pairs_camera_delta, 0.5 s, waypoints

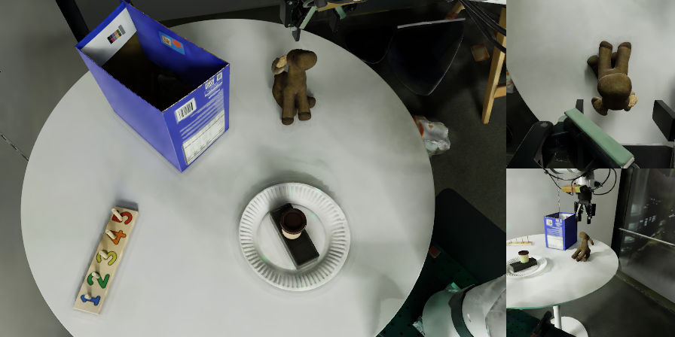R 117 -260 754, 0 44 90, -95 29 -14, 73. Camera 798, 1 -45 -89

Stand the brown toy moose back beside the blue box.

position x=-6 y=+38 z=+68 rotation rx=-0.7 ry=-0.8 rz=-0.4 grip=+1
